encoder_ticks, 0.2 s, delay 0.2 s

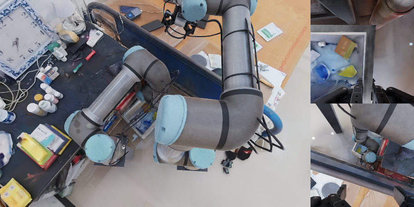R joints 87 -83 86 -90 -83 11, 536 -83 1000, -4 13 -99, 25 96 12, 88. L joints 52 -10 102 -181 -99 94, 452 -13 284, -11 -11 -99, 75 -66 -1, 15. Camera -32 -13 1698, 30 1 -95, 5 -100 1
3034,1101,3031,1021,1108,2173,88,2643,1933,3209,-13,923,3114,15

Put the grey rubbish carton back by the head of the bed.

3034,1101,3031,1021,1108,2173,88,2644,1919,3219,-9,923,3114,0
